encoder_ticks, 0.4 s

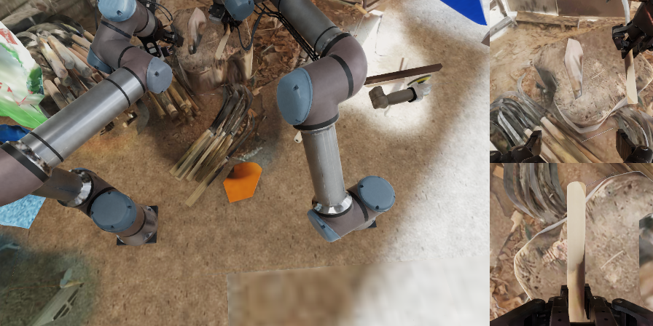R joints 115 -53 55 -105 -98 49, 691 18 263, 25 -6 -97, 41 91 5, 20. L joints 53 -100 109 -130 -79 169, 534 226 358, 50 -14 -85, -36 -93 -6, 87. Camera -240 6 1077, 40 -1 -92, -7 -100 -1
3353,1449,2677,859,927,2602,20,2649,913,3291,572,1146,3967,87

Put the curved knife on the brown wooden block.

3361,1499,2669,811,920,2596,0,2649,913,3291,573,1146,3967,87
